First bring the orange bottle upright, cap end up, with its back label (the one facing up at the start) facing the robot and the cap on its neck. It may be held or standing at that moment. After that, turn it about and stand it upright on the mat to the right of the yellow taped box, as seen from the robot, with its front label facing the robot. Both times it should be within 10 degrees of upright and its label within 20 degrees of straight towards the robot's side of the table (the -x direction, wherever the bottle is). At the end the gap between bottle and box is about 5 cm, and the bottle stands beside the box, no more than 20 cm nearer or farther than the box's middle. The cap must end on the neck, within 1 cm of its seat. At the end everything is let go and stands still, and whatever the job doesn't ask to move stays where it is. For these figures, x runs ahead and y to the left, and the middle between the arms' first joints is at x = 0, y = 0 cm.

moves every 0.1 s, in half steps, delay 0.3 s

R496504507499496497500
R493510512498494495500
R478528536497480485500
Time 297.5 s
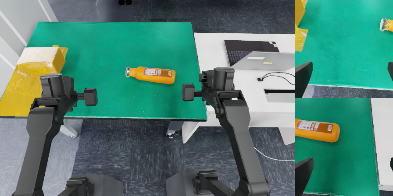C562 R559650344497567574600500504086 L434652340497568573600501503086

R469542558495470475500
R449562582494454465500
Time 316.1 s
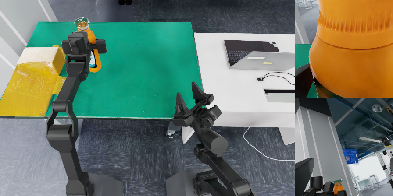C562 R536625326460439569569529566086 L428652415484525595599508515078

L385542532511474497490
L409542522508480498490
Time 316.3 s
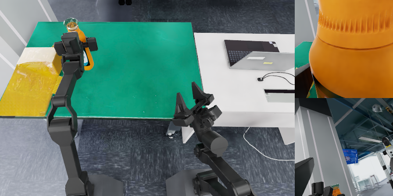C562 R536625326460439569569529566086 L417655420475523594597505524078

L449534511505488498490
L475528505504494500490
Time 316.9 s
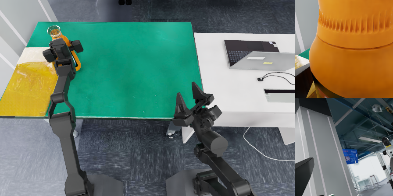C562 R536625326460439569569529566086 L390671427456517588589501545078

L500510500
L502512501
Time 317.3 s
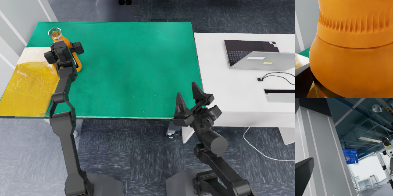C562 R536625326460439569569529566086 L389674427455517588589500545078

L500506500
L502504501
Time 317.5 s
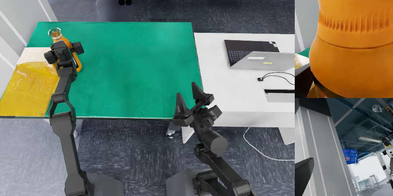C562 R536625326460439569569529566086 L389674427455516588589500545078

L500508500
L502506501
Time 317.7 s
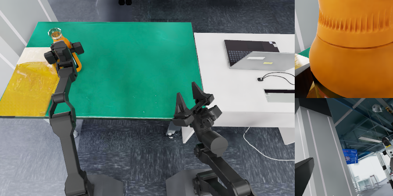C562 R536625326460439569569529566086 L389674427455516588589500545078

L500506500
L500504500
L502506501
L502506501
L502506501
L500506500
L503506499
L503506499
L500506500
L502506501
hold
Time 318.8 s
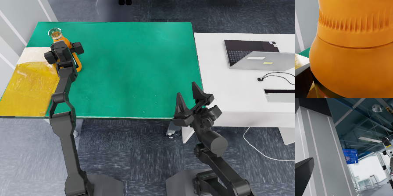C562 R536625326460439569569529566086 L389674427455516588589500545078

L500506500
L500504500
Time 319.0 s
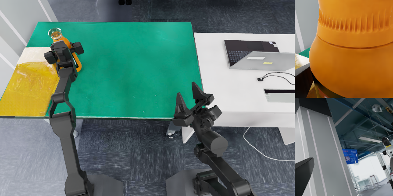C562 R536625326460439569569529566086 L389674427455516588589500545078

hold
L500506500
L500504500498500499514
L500504500500500500508
L501504498500500500508
L501504498
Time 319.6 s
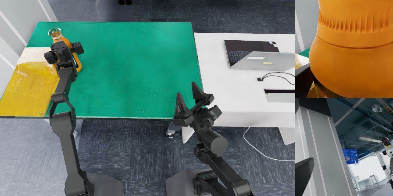C562 R536625326460439569569529566086 L389674427455516588589500545078

L505510491
L507516483496500500500
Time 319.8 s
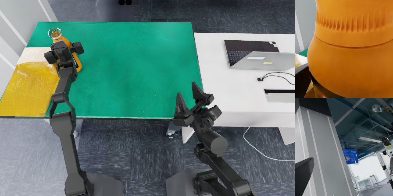C562 R536625326460439569569529566086 L390674427455516588589500545083

L514516474
L519510465
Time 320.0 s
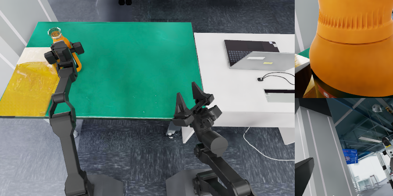C562 R536625326460439569569529566086 L390674427455516588589500545085

L523506453
L528506447
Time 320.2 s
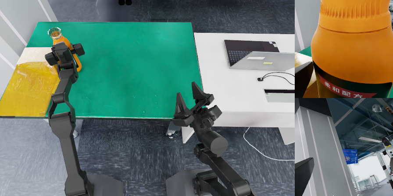C562 R536625326460439569569529566086 L390675425456516588589500545085

L525502432
L524496422
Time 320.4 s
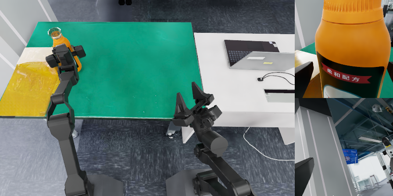C562 R536625326460439569569529566086 L392675422456517588589500545085

L518488419
L514488423
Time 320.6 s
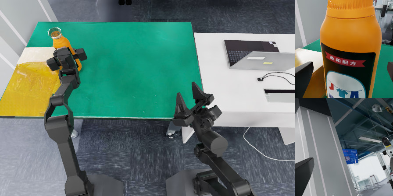C562 R536625326460439569569529566086 L396675415456517588589501545085

L507494449
L502498471
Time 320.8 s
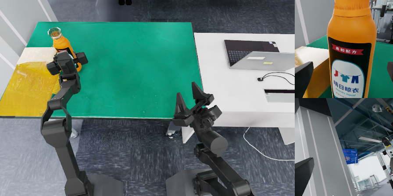C562 R536625326460439569569529566086 L398673407456517588589501545085

L501502489
L500504496
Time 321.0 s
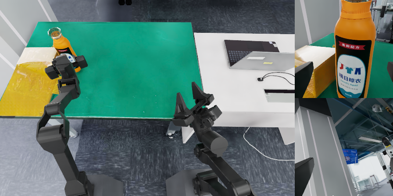C562 R536625326460439569569529566086 L399671400456516588589501545085

L501506498
L501506498
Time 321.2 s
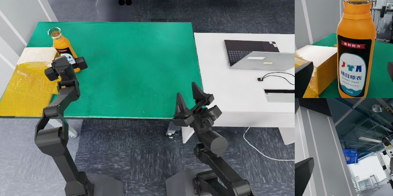C562 R536625326460439569569529566086 L399670398456516588589501545085

hold
hold
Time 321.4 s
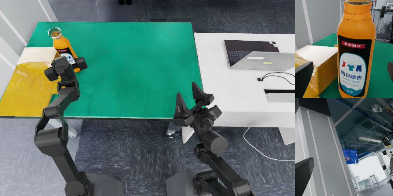C562 R536625326460439569569529566086 L399670398456516588589501545085

L498504499
hold
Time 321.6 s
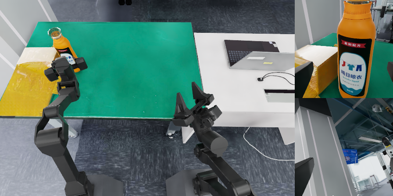C562 R536625326460439569569529566086 L400671398456516588589501545085

hold
hold
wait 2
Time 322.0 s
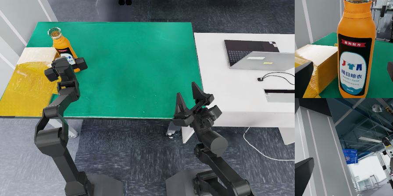C562 R536625326460439569569529566086 L400671398456517588589501545085

hold
hold
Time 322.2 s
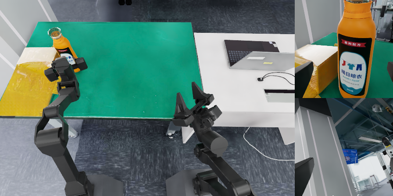C562 R536625326460439569569529566086 L400671398456517588589501545085

hold
hold
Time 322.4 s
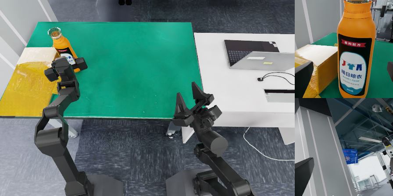C562 R536625326460439569569529566086 L400671398456517588589501545085

hold
hold
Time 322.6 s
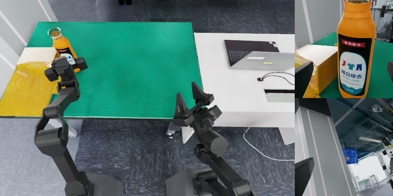C562 R536625326460439569569529566086 L400671398456517588589501545085

hold
hold
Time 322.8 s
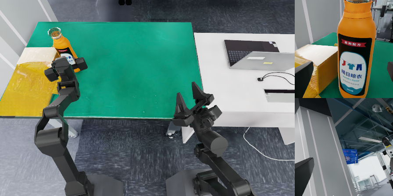C562 R536625326460439569569529566086 L400671398456517588589501545085

done
